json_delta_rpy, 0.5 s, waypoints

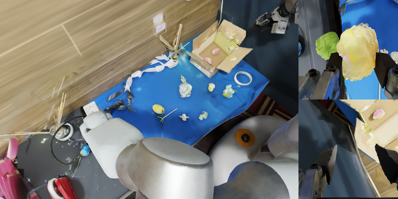R 444 -339 225, 38 -5 -92, 58 79 20, 54. L 526 521 118, 33 0 -95, -13 -99 -4, 34. Camera 192 471 897, 38 -22 -90, -61 -79 -6

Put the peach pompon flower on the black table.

{"right": {"rotation": {"roll": 0.0, "pitch": -0.1, "yaw": 0.0}}, "left": {"position": {"x": -80.4, "y": 151.3, "z": 1.0}, "rotation": {"roll": 2.0, "pitch": 3.5, "yaw": 6.8}, "grip": 0.00}}
